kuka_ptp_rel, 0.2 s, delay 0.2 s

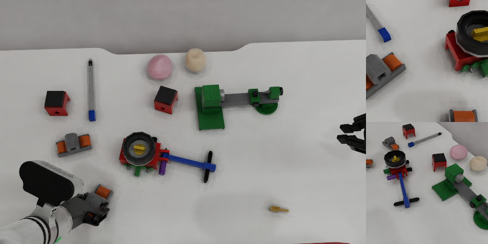R joints 16 63 -117 -72 122 58 -81, 359 -273 191, 30 59 -75, 89 -45 0, 17. L joints 3 -95 128 97 153 40 -187, 295 213 34, 44 -24 -86, -48 -87 0, 40. Camera 95 37 796, 45 -2 -90, -5 -100 0

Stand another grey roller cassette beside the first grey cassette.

R: GRIP(15.8)
L: PTP_REL {A1 0.63, A2 0.63, A3 -0.20, A4 1.46, A5 -0.09, A6 0.58, A7 -0.09}
L: GRIP(39.8)
